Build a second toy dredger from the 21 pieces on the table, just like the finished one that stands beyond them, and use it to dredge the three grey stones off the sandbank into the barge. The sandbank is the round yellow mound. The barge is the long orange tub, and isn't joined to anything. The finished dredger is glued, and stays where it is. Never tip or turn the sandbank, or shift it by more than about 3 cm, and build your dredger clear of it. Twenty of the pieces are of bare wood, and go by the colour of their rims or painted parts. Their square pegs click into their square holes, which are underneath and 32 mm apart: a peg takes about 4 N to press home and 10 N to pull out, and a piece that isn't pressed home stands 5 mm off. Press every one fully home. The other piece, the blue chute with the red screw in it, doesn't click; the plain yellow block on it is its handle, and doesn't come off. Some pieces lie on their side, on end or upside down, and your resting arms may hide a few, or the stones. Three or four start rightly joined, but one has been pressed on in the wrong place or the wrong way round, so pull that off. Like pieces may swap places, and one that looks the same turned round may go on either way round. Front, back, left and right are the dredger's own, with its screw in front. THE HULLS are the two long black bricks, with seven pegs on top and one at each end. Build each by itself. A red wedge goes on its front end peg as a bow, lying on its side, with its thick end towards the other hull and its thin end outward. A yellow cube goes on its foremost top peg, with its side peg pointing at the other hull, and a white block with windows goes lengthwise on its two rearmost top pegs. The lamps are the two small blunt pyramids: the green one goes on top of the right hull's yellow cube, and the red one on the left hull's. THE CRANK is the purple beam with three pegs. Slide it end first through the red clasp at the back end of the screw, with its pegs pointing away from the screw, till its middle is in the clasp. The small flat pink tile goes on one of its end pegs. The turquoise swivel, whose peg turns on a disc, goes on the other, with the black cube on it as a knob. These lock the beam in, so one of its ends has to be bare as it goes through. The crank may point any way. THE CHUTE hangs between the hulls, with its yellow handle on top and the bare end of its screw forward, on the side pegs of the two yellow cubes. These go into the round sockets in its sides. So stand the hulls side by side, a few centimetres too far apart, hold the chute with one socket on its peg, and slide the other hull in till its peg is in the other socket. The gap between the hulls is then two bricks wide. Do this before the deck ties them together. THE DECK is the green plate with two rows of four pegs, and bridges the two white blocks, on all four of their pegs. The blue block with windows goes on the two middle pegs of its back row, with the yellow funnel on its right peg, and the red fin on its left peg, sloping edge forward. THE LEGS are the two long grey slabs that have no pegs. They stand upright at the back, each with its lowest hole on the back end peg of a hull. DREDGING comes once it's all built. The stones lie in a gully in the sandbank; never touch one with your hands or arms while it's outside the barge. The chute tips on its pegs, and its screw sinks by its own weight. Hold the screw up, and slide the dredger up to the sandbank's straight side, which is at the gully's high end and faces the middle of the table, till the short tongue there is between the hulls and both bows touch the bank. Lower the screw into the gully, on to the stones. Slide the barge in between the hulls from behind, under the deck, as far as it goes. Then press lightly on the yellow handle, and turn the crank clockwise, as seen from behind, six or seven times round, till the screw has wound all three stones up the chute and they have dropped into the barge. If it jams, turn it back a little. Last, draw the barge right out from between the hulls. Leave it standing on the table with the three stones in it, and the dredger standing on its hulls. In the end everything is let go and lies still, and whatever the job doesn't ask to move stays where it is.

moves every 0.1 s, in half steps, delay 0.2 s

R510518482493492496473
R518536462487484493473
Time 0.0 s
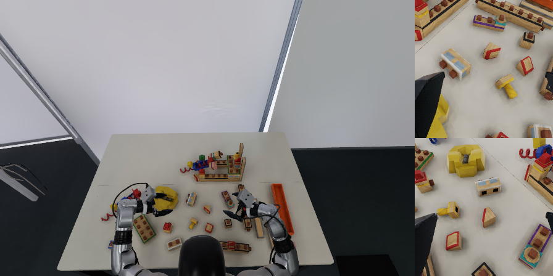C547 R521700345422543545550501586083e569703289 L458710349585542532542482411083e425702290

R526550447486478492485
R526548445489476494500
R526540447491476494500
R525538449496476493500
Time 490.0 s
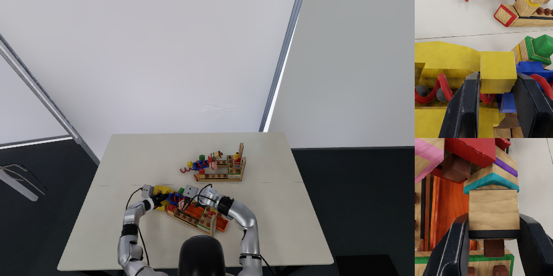C547 R486727359470590532531478592031e531678317 L447733371558545568580456461025e429703295

R474492449 L499518490493500501490
R466480447494496500490 L499518490493500501490
R459466451493494501490 L499518493493500501490
R460450475497496503490 L499518493493500501490
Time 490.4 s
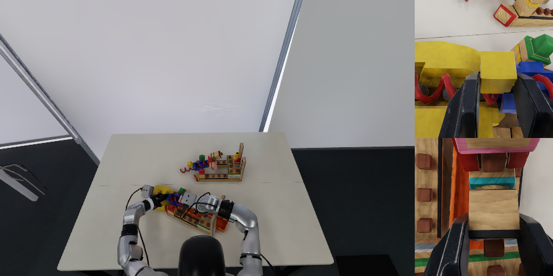C547 R486729354473590535533474591031e533682317 L447733371558545568580455460025e429703295

R459438488497496506490 L500516494
R469432514501498507490 L500516494
R478432534506500508490 L500516494
R492442551509500506490e483446489 L500514494
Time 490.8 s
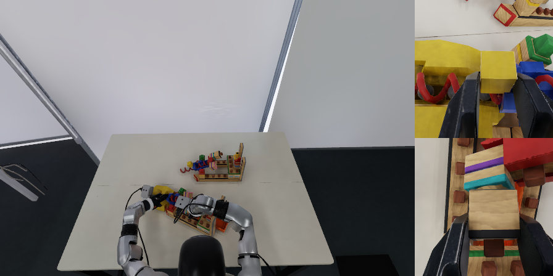C547 R480725346473592528530480593031e528679317 L447733371558545567580455461024e429703295

R505454566511502503490e486456489 L501516493
R513462578516502504490 L501516493
R523470587521504504490 L501516490
R535488582524506501490 L503516489493502499490
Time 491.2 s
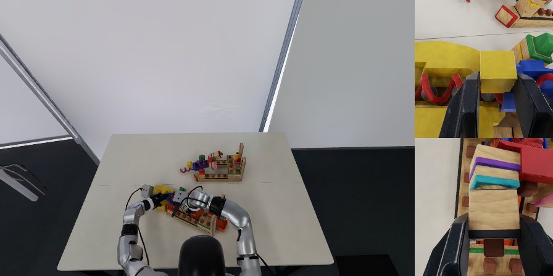C547 R478720349471594520528488595031e525672316 L447733371557545568581456461024e429703296

R546508576523508497490 L503514489494504497490
R551526567523510494490 L504514487494504497490
R557540553523512491490 L506512486494504497490
R554548534521512490490 L507514484493506499490
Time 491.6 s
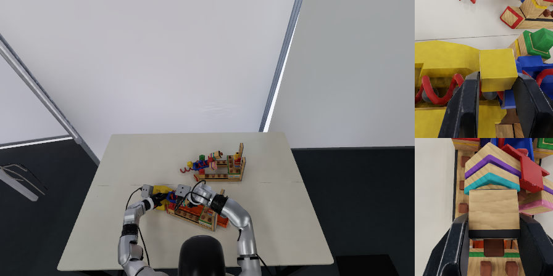C547 R478719354465592519526490596031e526672316 L446734372555546570582457463025e429703296

R545538525524512490490 L507516484491506497490
R521510498516508496490 L507516484493506499490
R504504476510506499490 L507514487493504499490
R494498463504506499490 L508512489493504499490
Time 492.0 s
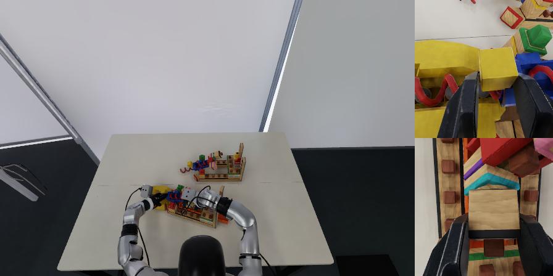C547 R484729356468591527528482594031e531678317 L445734372556546570582456463026e429703295

R487492453 L507514487493504499490
R478478456 L506514489493504499490
R473470459494498497490 L506514489494504500490
R470456473494498500490 L504514490
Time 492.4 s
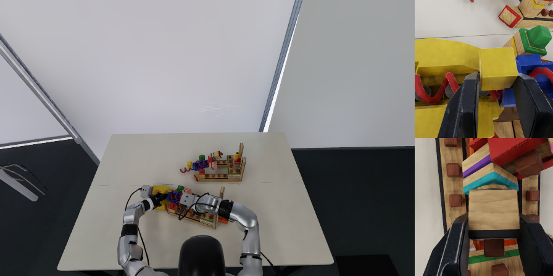C547 R483728352470589535532475592031e532679317 L446734371557546569581456462025e429703295

R470444488 L506512491
R477442506 L506516491
R486448520 L506514491
R497454537 L507514493
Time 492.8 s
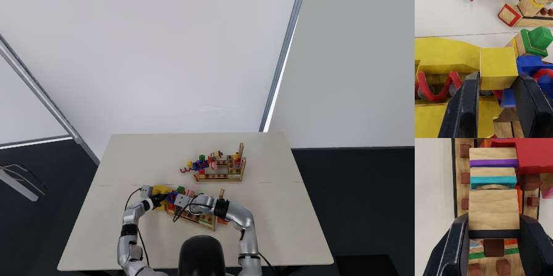C547 R479723349471590533531477592031e528676317 L446733371557546568581455462025e429703295

R505460549 L507516493
R517474556 L507514493
R523482556510502499490 L507512493
R527486558514504497490 L510512493
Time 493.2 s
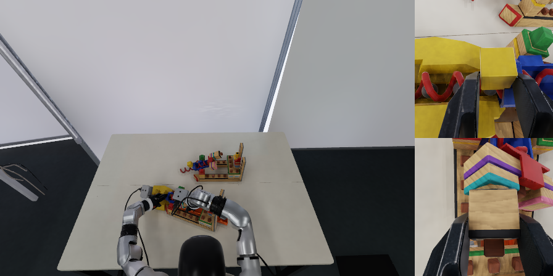C547 R477718351469592525529484594031e525672316 L445734371557546569581456462025e429703295

R527486552516506496490 L510512493496504499490
R529492551517508494490 L510512490496504499490
R533496549518510496490 L508512489496504499490
R534500551520510494490 L510512490496504499490
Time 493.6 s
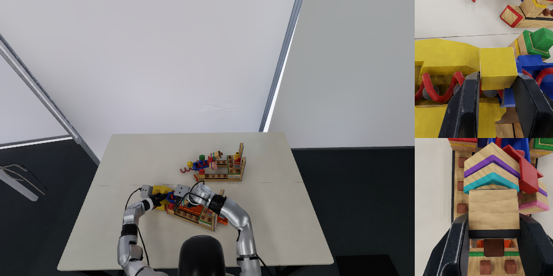C547 R477718353467592521527488596031e524671316 L445734371556546569582456463025e429703295

R537504551520510494490 L508514489494504497490
R540508553520512491490 L507514490494504497490
R541512555520512491490 L507514490494504497490
R541512555520514489490 L508512489494504497490
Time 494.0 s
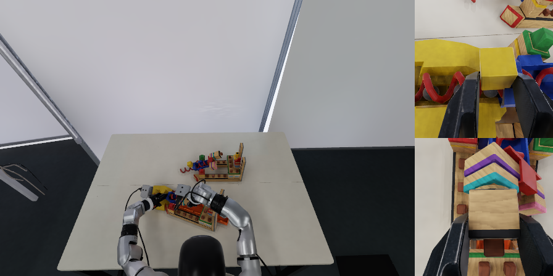C547 R478718354464591520525489596031e525671316 L445734371556546569582457463025e429703295

R541510552520514489490 L508512489494504497490
R541510549520516489490 L508512489494504497490
R540510548520514489490 L506514489493504499490
R540510548518514487490 L507514487493504499490
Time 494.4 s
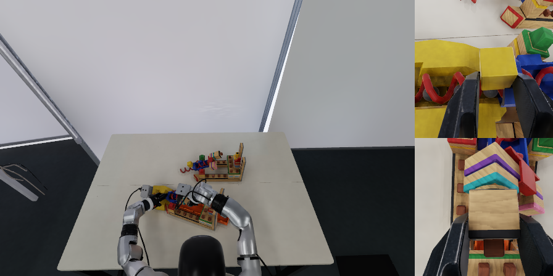C547 R478718355463591520525489596031e525671316 L445734372555546569582457463025e429703295

R540510548518516487490 L508514489493504499490
R541512546518516487490 L508512489494504497490
R541512546518516487490 L507514487494504497490
R541510546518516487490 L508514489494504497490
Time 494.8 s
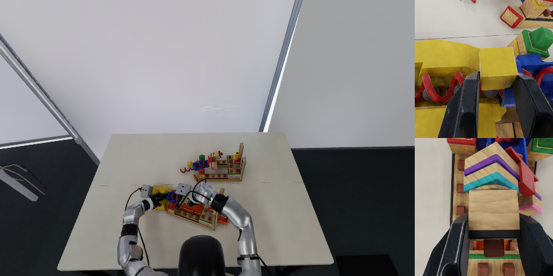C547 R478718355463591520525489596031e525671316 L445734372555546569582457463025e429703295

R541510546518516487490 L508514489494504497490
R541512546518516487490 L507514487493504499490
R541512546518516487490 L507514487494504497490
R541510546518516487490 L508514489494504497490
R541510546518516487490 L508514489494504497490
R500500500500500500490 L507514487493504499490
L507514487494504497490
R499494499 L508514489494504497490
R499494501 L508512489494504497490
R500496503 L507514487493504499490
R499494504 L508514489493504499490
R500494506 L508514489494504497490
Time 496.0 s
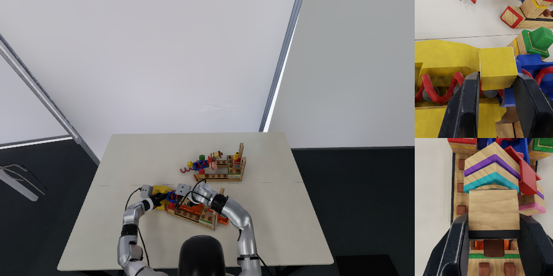C547 R478718354464591520525489596031e525671316 L445734372555546570582457463025e429703295

R500494506 L507514487494504497490
R500492506 L508514489494504497490
R500494506 L508514489493504499490
R499496499504502499490 L508518486490506496490
R500500492507504499490 L507524484486508494490
R503510483507504499490 L507522484487508496490
R504520479504504499490 L507522484490506496490
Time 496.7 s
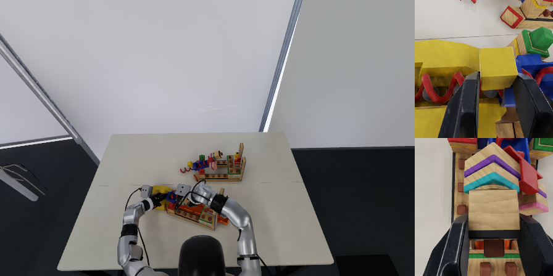C547 R478718354464591520525488596031e525671316 L445734372556546569582457463025e429703295

R504518479 L508522483491506497490
R501516479501502496490 L508520483492506500490
R501514479501502496490 L508522483492504500490
R503514477 L508522483492504500490
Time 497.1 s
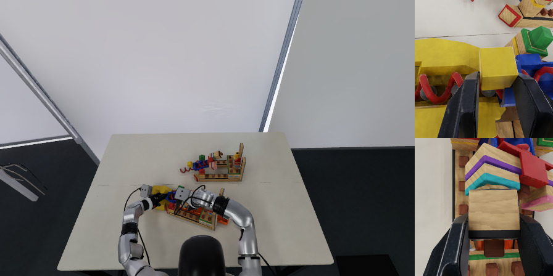C547 R478720352466590527528482594031e527673317 L445734371558546568581455462025e429702296

R498512476499502496490 L507522482490504499490
R497510475500504497490 L507522482490504499490
R496508476 L505522480490504499490
R493508473496500499490 L505522480489504497490
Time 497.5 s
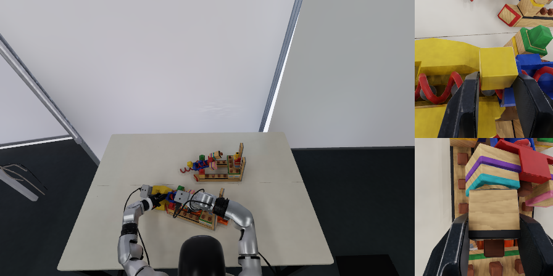C547 R478721351469590532530477593031e528675317 L445734371558545568581455461025e429702296

R491506475497500497490 L505522480489502497490
R493506476 L505522480489502497490
R493504479494498500490 L507522482489502497490
R493504482493496501490e499490499 L504522482489504497490
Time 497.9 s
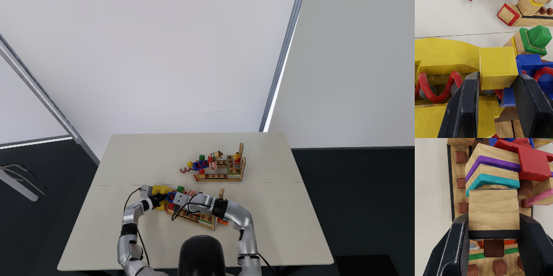C547 R478721350472589536533473591031e527676317 L445734371558545568581455461025e429702296

R493504482493496501490e499490499 L504522482490504499490
R493506482493496501490 L506522483490504499490
R494506483493496501490 L506522483490504499490
R494504483493496501490 L506522483490504499490
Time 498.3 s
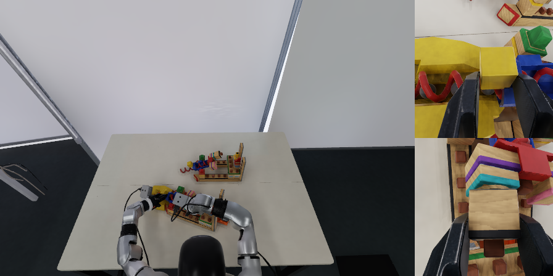C547 R478721349473589537533473590031e527675317 L446734371558545568581455461025e429702295

R494504486493496501490 L506522483490504499490
R494504486494496500490 L506522483490504499490
R497502492 L506522483490504499490
R497502494 L507522484490504499490
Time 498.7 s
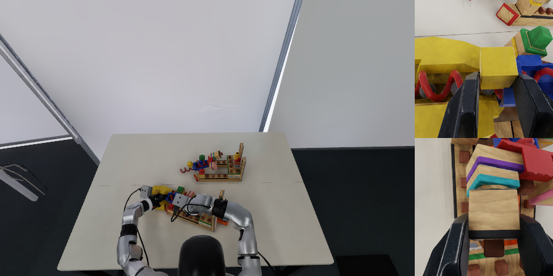C547 R477722348472589535533475591031e527675317 L446734370558545568580455461025e429702295

R497502494 L507522484490504499490
R499502496 L506522486490504499490
L506522486490502499490
L506522486490502499490
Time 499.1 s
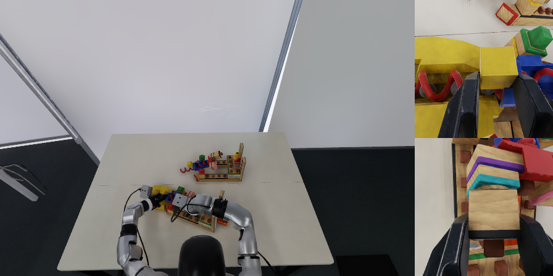C547 R477722348472590534532475591031e527675317 L446733370559545567580455461025e429702295

L506520486492502500490
L506522486490502499490
R499494501 L506522486490502499490
R497486506 L504522484490502499490
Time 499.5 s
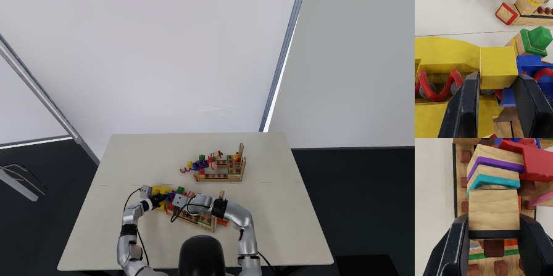C547 R477722348472590534532475591031e527675317 L446733370559545567580455461025e429702295

R496480513 L506522486490502499490
R495476520 L506522486492502500490
R495472526 L504522487492502500490
R495470531507502504490 L504522487492502500490
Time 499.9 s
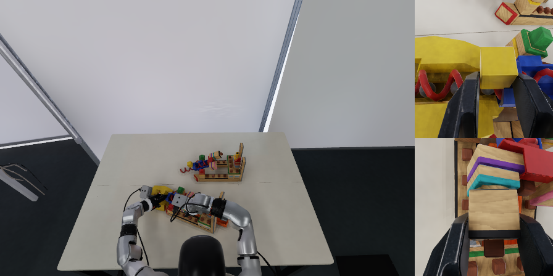C547 R477721347473591532531477592031e526674317 L446733370559545567580454460025e429702295

R496472530509504506490 L504522487490502501490
R495474528511504506490 L507522487492502500490
R496474527513504504490 L504522487492502500490
R496474527513504504490 L504522487490502501490
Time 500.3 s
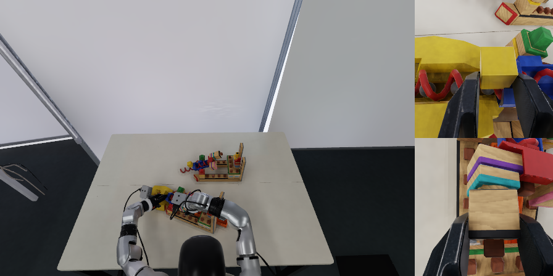C547 R477721348474592527530481594031e524672316 L446733370559545567580454461025e429702295

R495474526514502506490 L504522487489502500490
R496474527514502506490 L504522487492502500490
R497480523510502504490 L506522486492502500490
R500488517507504501490 L507520487492504500490
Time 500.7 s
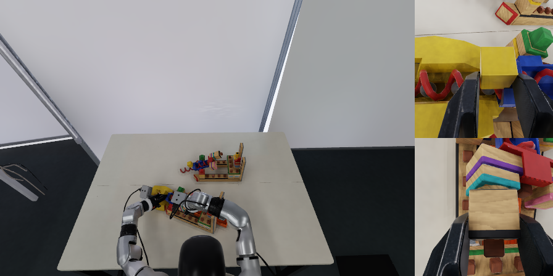C547 R476719348473592528530480593031e524672316 L446734370559545567580454461025e429702295

R502492513507504501490 L504522487492502500490
R501494510 L504522487492502500490
R501496507 L507520487492504500490
R501498504 L506522486492502500490
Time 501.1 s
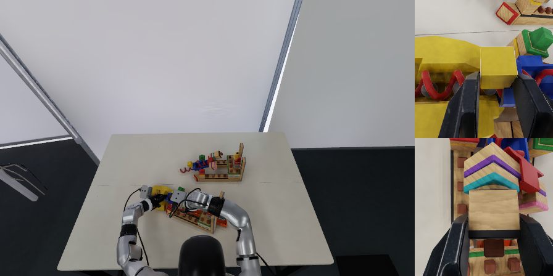C547 R476718350472591531531478593031e524671316 L445734370559545567580455461025e429702295

R501498504 L506522486492504500490
R501498504 L507520487492504500490
R501500504 L506522486490502499490
L507520487492504500490
L507520487492504500490
L506522486492502500490
R503496508 L507520487492504500490
R503492514 L507520487492504500490
R503490520 L506522486490502499490
R504490524 L506520486492504500490
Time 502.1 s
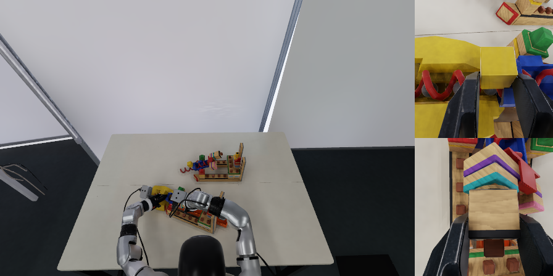C547 R476718350471591531531479593031e524671316 L445734370558545567580455461025e429702295

R504492521 L507520487492504500490
R507494521 L506522486490504499490
R506504511 L507520487493504499490
R507502513 L507520487493504499490
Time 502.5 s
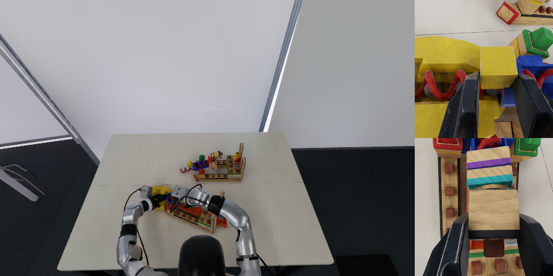C547 R476715354471590532532477592031e523669315 L445734370558546567580455461025e429702295

R506502511 L508520486493502499490
R504504507 L508520486492502500490
R504504504 L507518487492502500490
R504504504 L506522486490504499490
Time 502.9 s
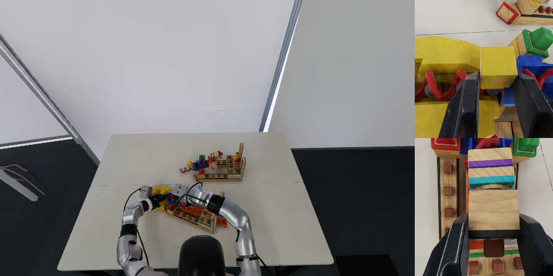C547 R477715355470590531532479592031e523669315 L445734370558545567580455461025e429702295

R503504503 L506522486490504499490
R503504503 L506520486490504499490
R503504503 L506520486492504500490
R503504503 L508520486492504500490
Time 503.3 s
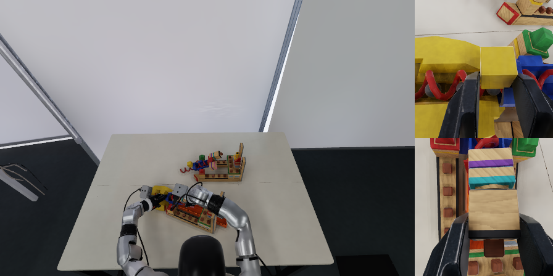C547 R477715355470590531532479592031e523669315 L445734370558545567580455461025e429702295

R503504503 L508520486492504500490
R503504503 L506520486492504500490
R503504503 L506522486490502499490
R503504503 L506522486490502499490
R503504503 L506520486492504500490
R506502511 L506522486492504500490
R509502520 L506522486490504499490
R512504525 L506520486492504500490
R514506528 L506520486492504500490
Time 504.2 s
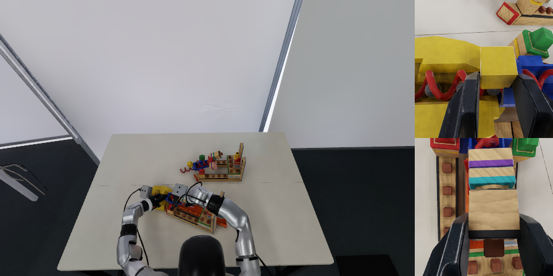C547 R477715355471591530531479593031e522669315 L445734370558546567580455461025e429702295

R514508525 L508520486493504499490
R511510517 L507520484491502497490
R510512510 L507520484491504497490
R513516513 L506520486490502499490
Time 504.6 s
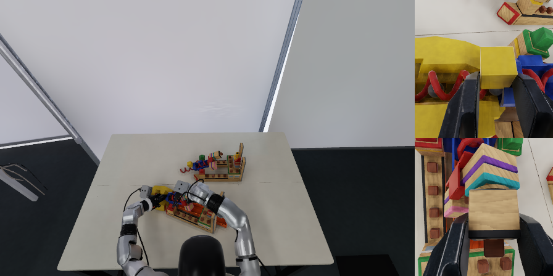C547 R478715359471590532532477592031e522669315 L445734370558546567580455461025e429702295

R510514510 L506522486490504499490
R509512506 L508520486490504499490
R507512504 L508520486490504499490
R507512504 L508520486493504499490
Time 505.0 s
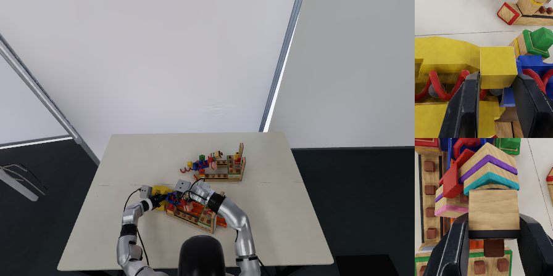C547 R479716360470590532531478592031e522669315 L445734370558546567580455461025e429702295

R507512504 L508520486493504499490
R507512504 L508520486493504499490
R507512504 L506520486490504499490
R507512504 L506520486490504499490
R507512504 L507520484490504499490
R506512503 L507520484493504499490
R506512503 L508520486493504499490
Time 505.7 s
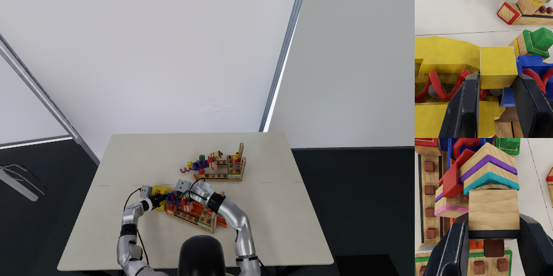C547 R479716360470590532531478592031e522669315 L445734370558546567580455461025e429702296

R506512503 L506520486493504499490
R507512504 L506520486490502499490
R510512510 L507520484490504499490
R513514515 L507520484490504499490
R517522517 L506522486490502499490
R521528518 L507520484493504499490
R518524513 L507520484491504497490
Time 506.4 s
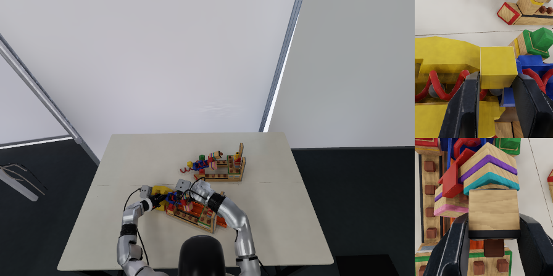C547 R479716361470590530531479593031e522670315 L445734370558546567580455461025e429702296

R516526507 L507520484491504497490
R511524500 L507522484490504499490
R513524498 L508520486490504499490
R513526496 L508520486490504499490
